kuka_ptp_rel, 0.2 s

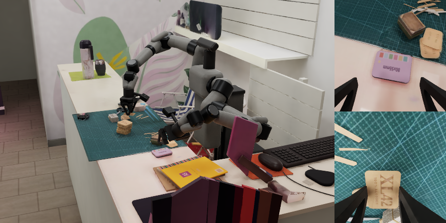R joints -93 64 -93 -109 -6 -17 -66, 358 -183 47, 0 1 -100, 59 81 1, 38. L joints 46 68 84 -132 46 29 -92, 317 306 89, 24 -69 -68, -95 -30 -3, 79. Camera 819 1704 757, -32 -88 -34, -94 34 0

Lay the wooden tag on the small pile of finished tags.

R: PTP_REL {A1 1.28, A2 0.10, A3 0.72, A4 2.22, A5 -1.66, A6 -3.25, A7 0.69}
R: GRIP(33.7)
L: GRIP(80.3)
